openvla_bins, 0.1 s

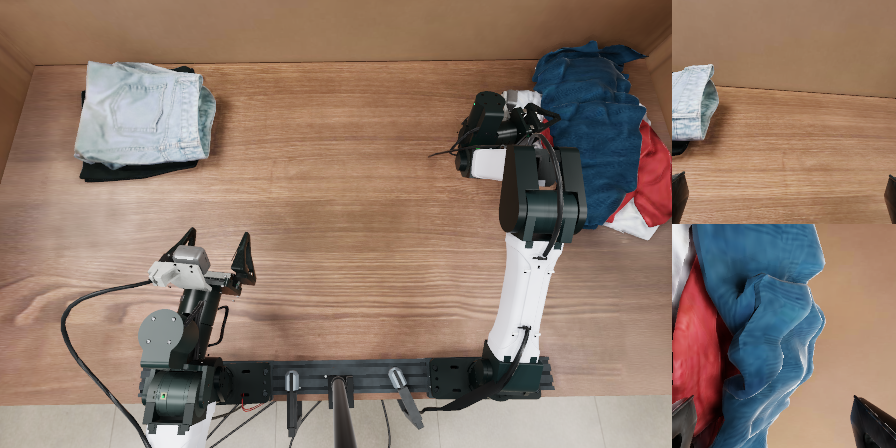R 461 -213 820, 97 -18 15, 8 -34 -94, 72. L -198 23 625, 14 -91 40, 98 8 -16, 95. Camera 790, 0 -31 -95

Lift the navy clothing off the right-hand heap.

134 126 128 128 128 128 191 128 128 128 128 128 128 255
